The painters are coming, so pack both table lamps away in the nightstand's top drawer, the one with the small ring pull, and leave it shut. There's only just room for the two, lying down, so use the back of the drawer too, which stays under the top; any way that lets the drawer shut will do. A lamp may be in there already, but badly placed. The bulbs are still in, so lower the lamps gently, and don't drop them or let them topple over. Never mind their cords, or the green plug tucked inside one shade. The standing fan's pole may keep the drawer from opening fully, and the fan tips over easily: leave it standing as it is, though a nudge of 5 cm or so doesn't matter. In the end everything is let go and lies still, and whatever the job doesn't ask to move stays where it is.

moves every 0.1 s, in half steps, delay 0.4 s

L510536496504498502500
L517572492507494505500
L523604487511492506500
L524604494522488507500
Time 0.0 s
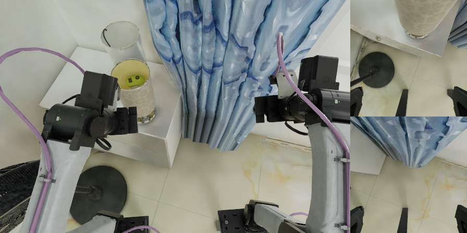C563 R566641325496588548600500507090 L454641317496589546600502506090

L524606502532484506500
L524610508538482503500
L523612514540480502500
L523612517541478500500
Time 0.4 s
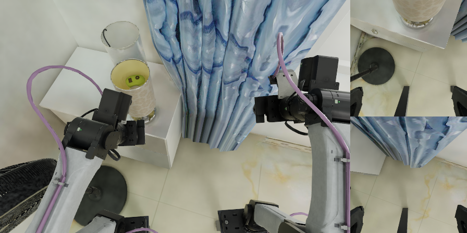C563 R566641325496588548600500507090 L457656313494590543600505504090

L526610519545478499500
L526610519547480498500
L526614522547480495500
L527612527547480492500
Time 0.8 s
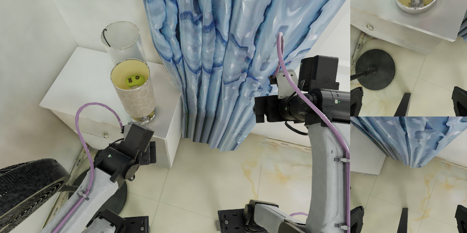C563 R566641325496588548600500507090 L461681308488586550599510507090

L537602558547480489500
L549590586546482485500
L559556623543484482500
L563528643542488480500
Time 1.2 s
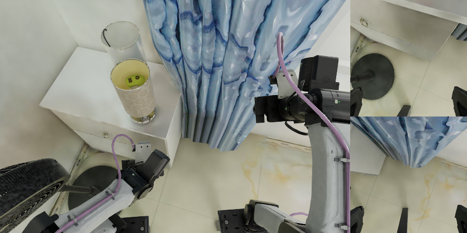C563 R566641325496588548600500507090 L464707304482579558598514512090

L565492650539492480500
L548484629529496487500
L520492590514500498500
L504510564504500504500
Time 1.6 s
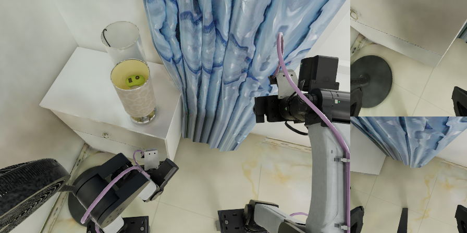C563 R566641325496588548600500507090 L468728311477575563597515518090

L492522545500502506500
L490524534500502506500
L492514521
L497506514
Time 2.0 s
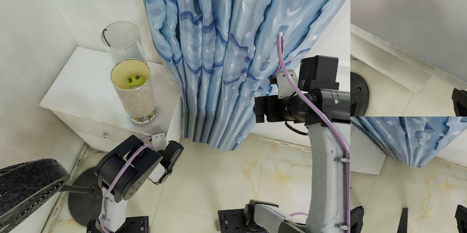C563 R566641325496588548600500507090 L476727331481567572597502523090

L501500510
L500500508
L498502507
L497502506
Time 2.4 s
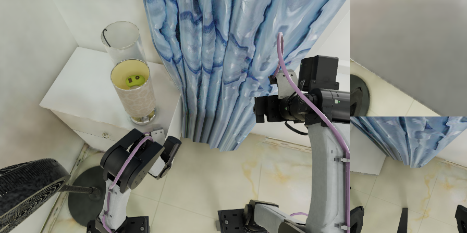C563 R566641325496588548600500507090 L474730335480567572597504523090

L497502506
L497504506
L497504506
L497504506
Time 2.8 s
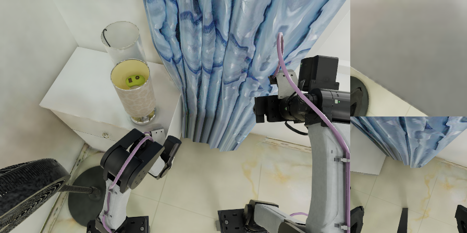C563 R566641325496588548600500507090 L475730336481566573597503522090

L496504504
L496504504
L497502503
L497502503
L497502503
L497502503
L497502503
L497502503
hold
L469498502502492509500
L440494503504482516500
L415490499505474523500
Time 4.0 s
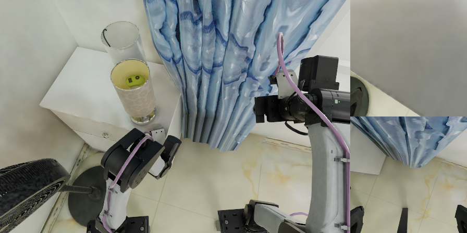C563 R566641325496588548600500507090 L475730336481566572597504522090

L393488496507466529500
L389492480502468531500
L387498466497468532500
L381502441490468536500
